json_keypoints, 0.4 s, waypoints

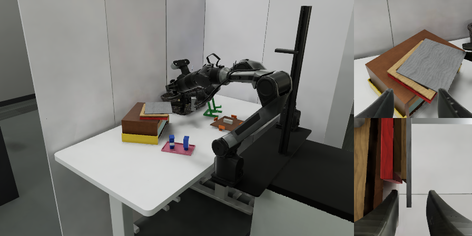R 485 43 138, 40 92 0, 1 0 100, 26. L 295 239 291, 87 -25 -42, -28 -96 0, 37. Camera -441 1112 636, 59 -71 -38, -77 -64 1
{"right": {"points": [437.2, -67.0, 138.3, 484.8, 43.1, 114.5, 485.3, 43.1, 160.8]}, "left": {"points": [190.7, 269.1, 341.3, 287.2, 211.2, 290.8, 303.2, 266.4, 290.6]}}

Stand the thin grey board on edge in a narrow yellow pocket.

{"right": {"points": [437.8, -65.5, 135.8, 484.4, 44.9, 111.8, 484.7, 45.2, 157.4]}, "left": {"points": [190.8, 269.2, 341.4, 287.2, 210.7, 291.0, 303.4, 266.9, 290.8]}}
